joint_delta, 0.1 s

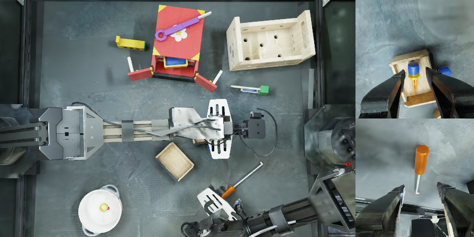R joints 29 27 6 -6 84 -9, -148 -156 53, 31 -35 -88, 76 65 1, 43. L joints 4 48 -36 0 67 0, 33 -122 51, 1 -18 -98, -100 -4 0, 28. Camera 3 4 952, 7 -2 -100, 0 -100 2

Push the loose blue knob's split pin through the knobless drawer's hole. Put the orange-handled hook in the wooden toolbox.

R497509496503495505501 L500502508500491498499
